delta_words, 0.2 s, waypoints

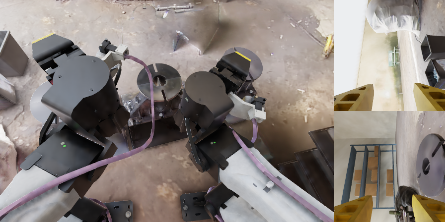R 174 286 247, 67 1 75, 0 100 -1, 41. L -196 244 226, -68 1 73, -1 100 -1, 42. Camera 572, 5 90 43, 100 -5 0

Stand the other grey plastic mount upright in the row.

done
